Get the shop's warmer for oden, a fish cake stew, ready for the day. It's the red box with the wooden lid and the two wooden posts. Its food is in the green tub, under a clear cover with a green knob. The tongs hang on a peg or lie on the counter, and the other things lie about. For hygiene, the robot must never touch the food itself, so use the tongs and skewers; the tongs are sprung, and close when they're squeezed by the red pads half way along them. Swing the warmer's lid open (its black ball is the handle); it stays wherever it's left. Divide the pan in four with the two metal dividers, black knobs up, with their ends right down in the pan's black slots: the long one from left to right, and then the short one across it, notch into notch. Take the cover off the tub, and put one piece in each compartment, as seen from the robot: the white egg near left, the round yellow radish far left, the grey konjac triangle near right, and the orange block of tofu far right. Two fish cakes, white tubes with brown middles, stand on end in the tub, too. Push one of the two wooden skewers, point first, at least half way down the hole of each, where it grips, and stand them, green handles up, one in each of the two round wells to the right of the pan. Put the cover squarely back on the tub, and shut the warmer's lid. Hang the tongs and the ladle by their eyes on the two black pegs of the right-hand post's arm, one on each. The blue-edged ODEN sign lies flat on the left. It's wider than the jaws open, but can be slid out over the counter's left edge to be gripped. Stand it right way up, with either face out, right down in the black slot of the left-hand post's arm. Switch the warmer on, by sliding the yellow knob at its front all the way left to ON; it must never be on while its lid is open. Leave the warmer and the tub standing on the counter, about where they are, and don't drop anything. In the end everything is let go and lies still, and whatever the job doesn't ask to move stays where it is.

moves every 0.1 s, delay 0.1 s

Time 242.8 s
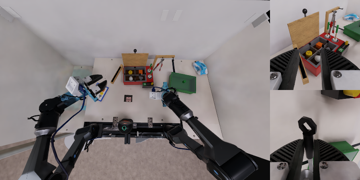C573 R558648292516589543501456590014 L462603298569529566569503427032

R491467528523505512490
R492469529523505513490
R491471530522504515490
R492473531521504517490
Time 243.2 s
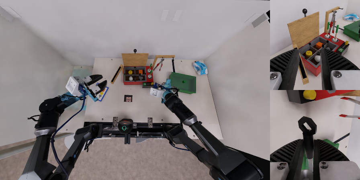C573 R556640301509578561513438577014 L462603298569529566569503427032

R492474531520504519490
R491475530519503520490
R492476529517503522490
R492477527515502523490
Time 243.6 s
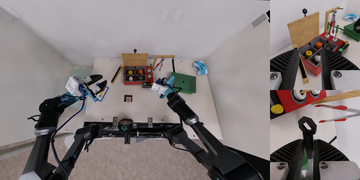C573 R555635310499566575530429563014 L462603298569529566569503427032

R493480526513502523490
R493484524511501524490
R495488523509501524490
R496490521508501525490
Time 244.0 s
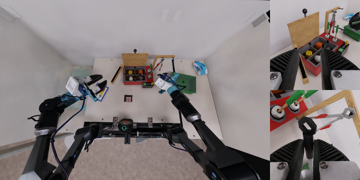C573 R554632318487555583550432553014 L462603298569529566569503427032

R498491520507501525490
R500491519507501526490
R503491519506501526490
R504491518505500526490
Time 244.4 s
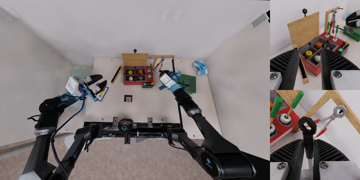C573 R555632324476545586569446548014 L462603298569529566569503427032

R507491517503498526490
R509490516502497526490
R512488516501496525490
R514485516501496525490
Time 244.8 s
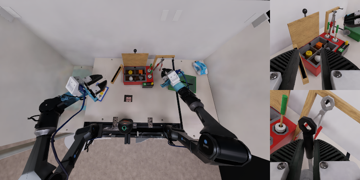C573 R559633328466539586580464548014 L462603298569529566569503427032

R519485514500496524490
R523486512500496523490
R516487508500496515490
R515487505501496512490
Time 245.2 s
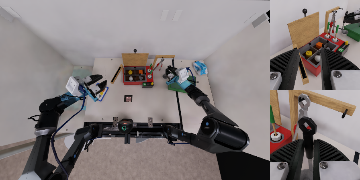C573 R568632332455530584586491550014 L462603298569529566569503427032

R514487504501497510490
R513488504501497508490
R509488509501498506490
R504489512502498503490
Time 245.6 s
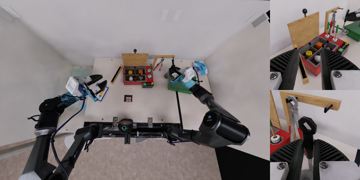C573 R571631332450528582585499552014 L462603298569529566569503427032

R501489511503499502490
R500489511503499501490
R499489511503499501490
R498488512504499500490
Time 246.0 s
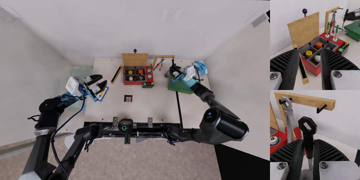C573 R573631335449527582585501552014 L462603298569529566569503427032

R497488512504499500490
R497489512503499500490
R497489509503500500490
R498489507
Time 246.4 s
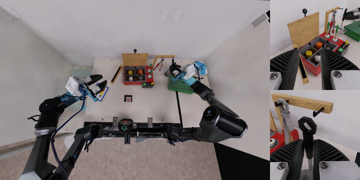C573 R573631337448527581585501553014 L462603298569529566569503427032

R499490505
R500490505
R501490505
R501490506
R501491505
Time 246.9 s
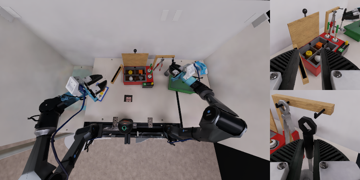C573 R572631338448526581585501553014 L462603298569529566569503427032

R501492504
R501495502
R500497501
R500498500
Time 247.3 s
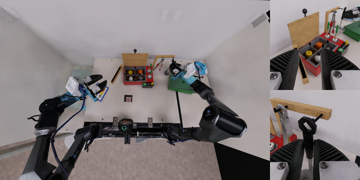C573 R572629339449525582585500553014 L462603298569529566569503427032

hold
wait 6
R500501501499500499490
R500501502
R500501502498500499490
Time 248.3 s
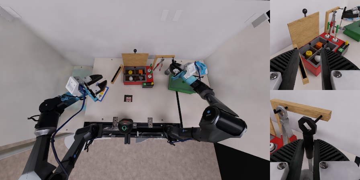C573 R573629339449525583585500552014 L462603298569529566569503427032

R500502502497500499490
R499503502497499498490
R499503501497499498490
R499503501498499498490
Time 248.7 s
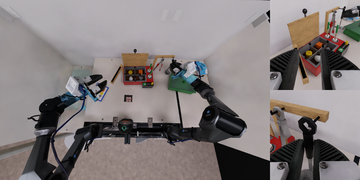C573 R573629340450527582585500552014 L462603298569529566569503427032

R499503501497499498490
R499502502497499498490
R499502502497499498490
R499503501498499498490
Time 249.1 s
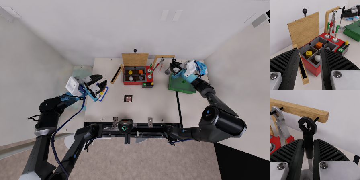C573 R573629341450530581585501552014 L462603298569529566569503427032

R500503501498499498490
R500503502498500498490
R500502502497500498490
R500500500500500500490
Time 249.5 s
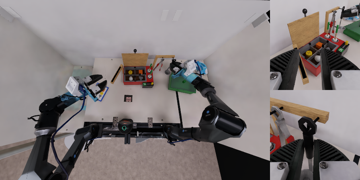C573 R573629341450532581585500553014 L462603298569529566569503427032

hold
hold
hold
R500502496
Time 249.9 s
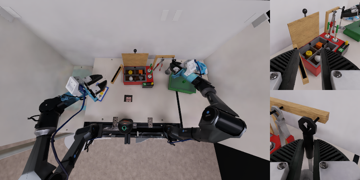C573 R573629341450532580585500553014 L462603298569529566569503427032

R501503493
R500504491
R499503490502499501490
R499501491504499502490
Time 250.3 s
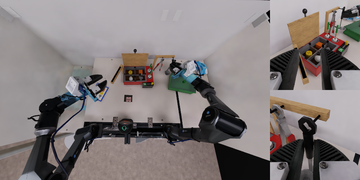C573 R573630340450531581585501552014 L462603298569529566569503427032

R499500493505499503490
R498499495505499503490
R498500499503499502490
R497502503
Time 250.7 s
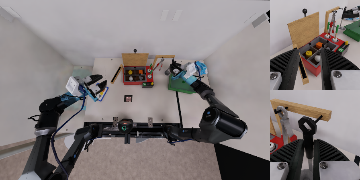C573 R572628339450525583585499552014 L462603298569529566569503427032

R498505504
R498505503
R498504502
R498503500
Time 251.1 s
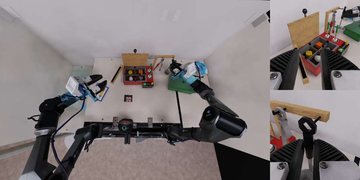C573 R573628339450524583586500552014 L462603298569529566569503427032

R499503500
R499504500
R499504500
R499503500
R499502500
hold
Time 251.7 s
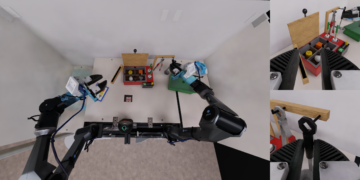C573 R573629340450525583586501552014 L462603298569529566569503427032

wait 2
R498500500
R498501502499499500490
R498501502498500499490
R498501503
R500501503497501499490
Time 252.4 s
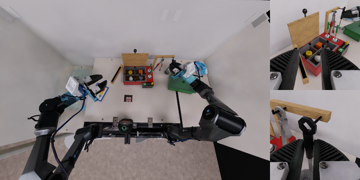C573 R572629340448525582585500553014 L462603298569529566569503427032

R502501503497501499490
R503502503497501499490
R503502503497502499490
R503502504497502498490
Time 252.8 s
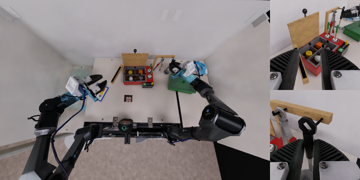C573 R571629341448527581584500554014 L462603298569529566569503427032

R504502504497502498490
R504502504497502498490
R504502504496502499490
R500500500500500500490
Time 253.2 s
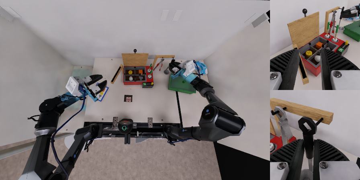C573 R571629341447529580584500555014 L462603298569529566569503427032

hold
hold
hold
hold
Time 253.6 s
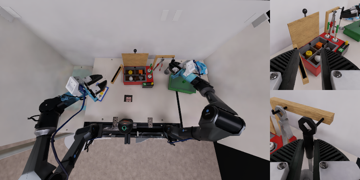C573 R571629341447529580583499556014 L462603298569529566569503427032

hold
hold
hold
hold
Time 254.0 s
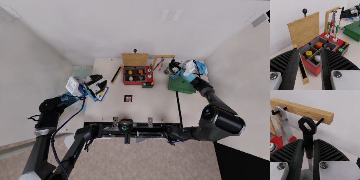C573 R571629341447529580584500555014 L462603298569529566569503427032

hold
R504501497
R506502494
R506502493
R505501491501501500490
R503500490502501501490
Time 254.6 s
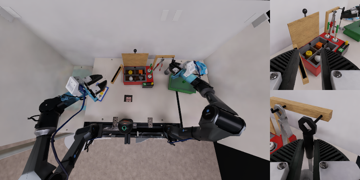C573 R572630340448529580584501554014 L462603298569529566569503427032

R501498492503501501490
R500496495504500501490
R499494500504500500490
R498494504
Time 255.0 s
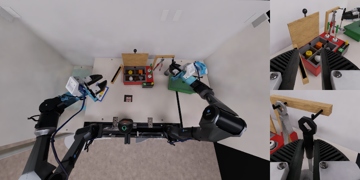C573 R572630339449526582585502553014 L462603298569529566569503427032

R498496503
R498498502
R499498501
hold
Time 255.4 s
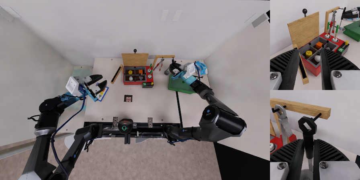C573 R573630339449525582585502552014 L462603298569529566569503427032

hold
hold
hold
hold
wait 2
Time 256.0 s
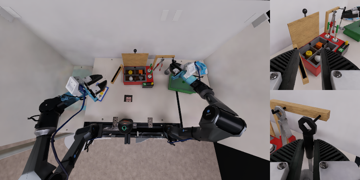C573 R573629340449525583585501552014 L462603298569529566569503427032

hold
R499501501499500500490
R499501502498500500490
R499501503
R501503503497501499490
R502503503497501499490
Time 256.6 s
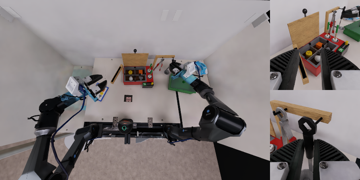C573 R572629340448525582585500553014 L462603298569529566569503427032

R502503503497501499490
R502503503497501499490
R502503503497501499490
R502503503496501499490
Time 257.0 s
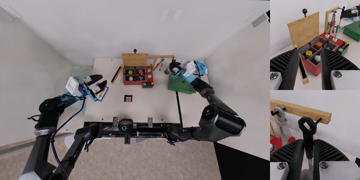C573 R572629341449528581584499554014 L462603298569529566569503427032

R502503503496502500490
R503503503497502500490
R503502504497502499490
R503501505497502499490
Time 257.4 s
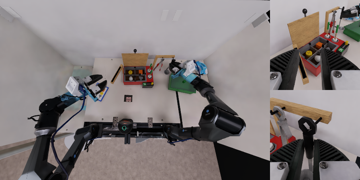C573 R572629341448530580584500554014 L462603298569529566569503427032

R500500500500500500490
R500500500500500500490
hold
hold
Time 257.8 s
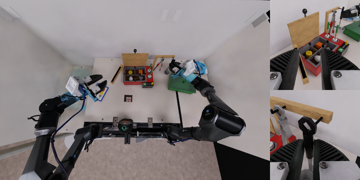C573 R572629341448531580584500555014 L462603298569529566569503427032

R503500497
R505500494
R506501492
R504501491502501502490
R502500490504502503490
R500498492505502503490
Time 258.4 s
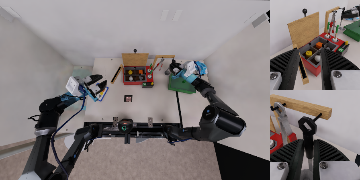C573 R572631339448530580584500555014 L462603298569529566569503427032

R501495496505503504490
R501494501504502503490
R500494504502501502490
R499496504
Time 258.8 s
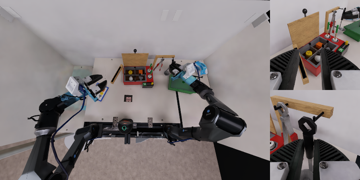C573 R572630339449526582585500553014 L462603298569529566569503427032

R500497503
R501499502
hold
hold
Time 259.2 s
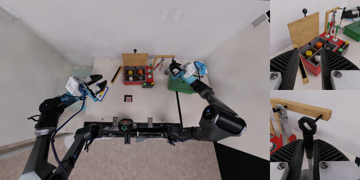C573 R572630340449525582585499553014 L462603298569529566569503427032

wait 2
R500499502
R500499503499501500490
R500499503
R501499503498500499490
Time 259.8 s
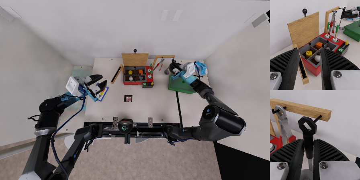C573 R572629340448525582585501553014 L462603298569529566569503427032

R502500503498500498490
R502502503497500497490
R501504502497500497490
R501504502497500497490
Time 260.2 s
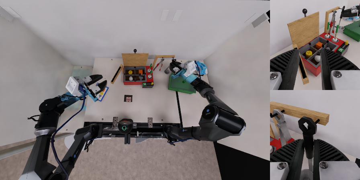C573 R572628341448526582585501553014 L462603298569529566569503427032

R501504502497501497490
R500500500500500500490
hold
hold
